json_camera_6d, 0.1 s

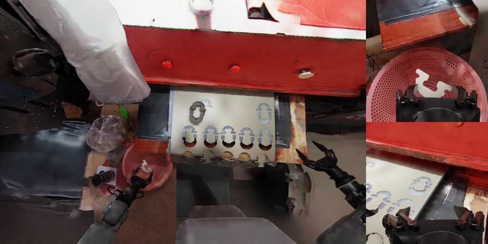R 574 112 719, -33 -67 67, 92 -40 6, 89. L -213 278 902, 25 -42 87, 91 40 -7, 74. Camera 886, 0 -16 -99
{"right": {"position": [0.574, 0.112, 0.719], "rotation": [-0.229, -0.631, -0.741, 0.915, -0.399, 0.057], "gripper": 0.089}, "left": {"position": [-0.213, 0.278, 0.902], "rotation": [0.323, -0.812, -0.486, 0.913, 0.403, -0.065], "gripper": 0.074}}

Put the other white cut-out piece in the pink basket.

{"right": {"position": [0.574, 0.112, 0.719], "rotation": [-0.229, -0.631, -0.741, 0.915, -0.399, 0.057], "gripper": 0.089}, "left": {"position": [-0.213, 0.285, 0.938], "rotation": [0.334, -0.831, -0.445, 0.913, 0.402, -0.065], "gripper": 0.072}}
